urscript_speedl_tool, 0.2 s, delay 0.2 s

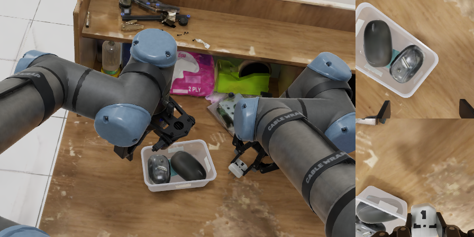R 260 858 481, -35 91 -20, 69 11 -71, 34. L 31 823 494, 0 100 0, -68 0 -73, 88. Camera 952, 11 82 57, 99 -13 0

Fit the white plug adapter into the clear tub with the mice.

speedl(in_tool([-0.055, -0.158, 0.027, -0.43, 0.47, -1.38]), a=5) # right
rq_move(255) # right
speedl(in_tool([-0.064, 0.077, -0.027, 0.00, 0.00, 0.00]), a=5) # left
rq_move(1) # left
